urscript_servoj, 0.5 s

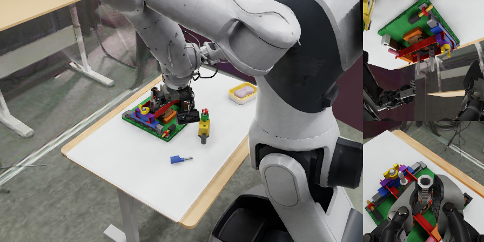R joints 5 -53 -50 -103 6 22 -33, 459 -48 206, 68 65 -34, 69 -73 -1, 18. L joints -37 -64 63 -130 142 -29 0, 308 124 202, 28 -23 -93, 63 78 -1, 108. Camera -219 846 883, 43 -64 -64, -83 -56 0
servoj([0.0938, -0.9284, -0.8719, -1.8052, 0.1127, 0.3779, -0.5771]) # right
rq_move(218) # right
servoj([-0.6446, -1.1111, 1.0976, -2.2729, 2.4792, -0.5018, -0.0052]) # left
rq_move(26) # left

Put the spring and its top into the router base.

servoj([0.0104, -0.9761, -0.8378, -1.7334, 0.0975, 0.3885, -0.6663]) # right
rq_move(255) # right
rq_move(24) # left
